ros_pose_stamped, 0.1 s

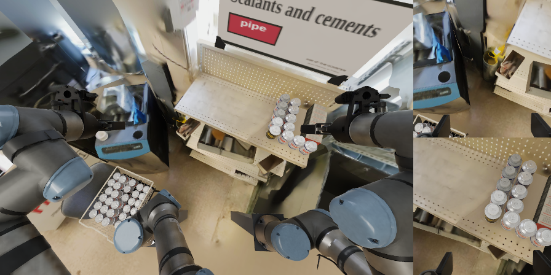R 368 -359 409, 47 1 -88, 2 -100 0, 88. L 374 362 400, 49 1 -87, 0 -100 -1, 88. Camera 120 2 874, 41 2 -91, 3 -100 -1
right_pose: {position: {x: 0.3684, y: -0.3587, z: 0.4090}, orientation: {x: -0.970, y: -0.013, z: -0.241, w: 0.001}}
right_gripper: {position: 0.0876}
left_pose: {position: {x: 0.3740, y: 0.3616, z: 0.4001}, orientation: {x: -0.967, y: 0.000, z: -0.255, w: 0.006}}
left_gripper: {position: 0.0875}

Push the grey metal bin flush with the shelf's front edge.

left_pose: {position: {x: 0.3841, y: 0.3106, z: 0.3343}, orientation: {x: -0.962, y: 0.026, z: -0.272, w: -0.001}}
